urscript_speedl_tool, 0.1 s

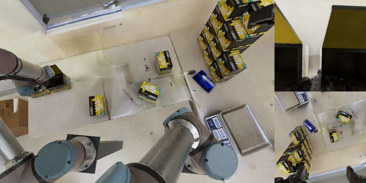R 339 352 297, 2 89 46, -100 -2 8, 88. L -733 1075 396, 6 100 6, 97 -8 25, 9. Camera 1192, -3 95 30, 100 3 0

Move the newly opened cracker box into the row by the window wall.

speedl(in_tool([0.000, 0.000, 0.000, 0.00, 0.00, 0.00]), a=5) # right
rq_move(0) # right
speedl(in_tool([-0.005, 0.001, 0.000, 0.00, 0.00, 0.00]), a=5) # left
rq_move(255) # left
